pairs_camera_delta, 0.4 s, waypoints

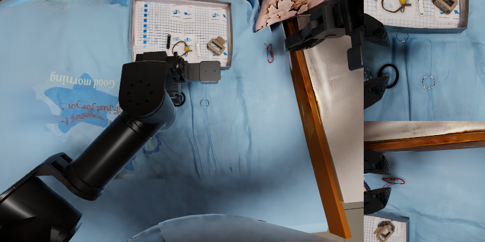R 324 -215 589, -13 7 99, -99 9 -14, 23. L -7 -111 655, 18 1 98, -2 100 0, 56. Camera 680, 8 -25 -97

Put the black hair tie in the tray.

R: position x=+0 y=+0 z=+0 rotation rx=+0.1 ry=+0.0 rz=+0.0 grip=+1 | L: position x=-9 y=+10 z=+17 rotation rx=-0.2 ry=-0.1 rz=-0.1 grip=-40
